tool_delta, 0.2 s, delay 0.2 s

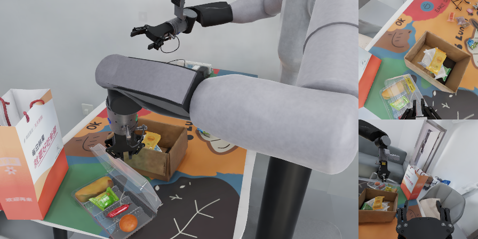R -120 259 965, -59 8 -80, -76 -38 52, 70. L -132 442 585, -11 91 41, 97 0 26, 12. Camera 570, 0 50 87, 100 0 0

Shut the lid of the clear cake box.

R500500500500500500501 L487478496500500500501
